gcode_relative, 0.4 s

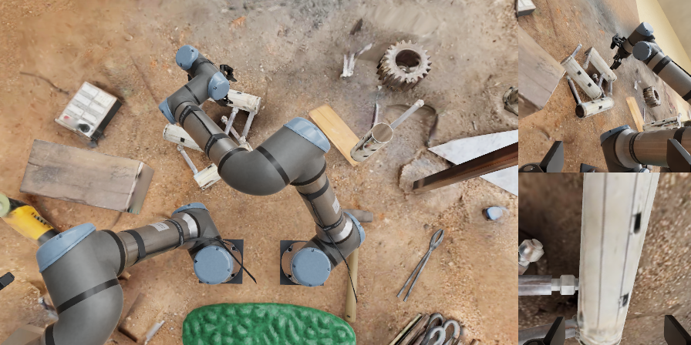R 658 126 111, 9 -39 -92, 98 -15 16, 87. L -14 602 478, 69 -56 -47, 4 -61 79, 88. Camera 80 3 1257, 21 1 -98, 2 -100 -1

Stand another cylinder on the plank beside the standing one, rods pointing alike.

T1 G91 G1 X-0.3 Y14.8 Z-0.2 A1.9 B-2.3 C-2.1 S87.6
